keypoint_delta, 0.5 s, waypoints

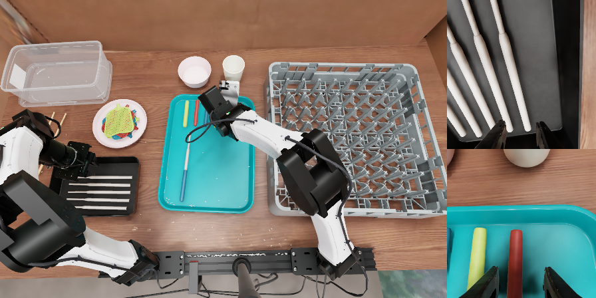R 14 741 407, 7 77 64, 100 -2 -8, 30. L -392 708 189, 14 99 -1, 20 -2 98, 23. Camera 793, 0 94 33, 100 1 0

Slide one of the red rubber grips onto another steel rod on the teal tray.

R497510505492496504501498504 L497540494504500500517497498
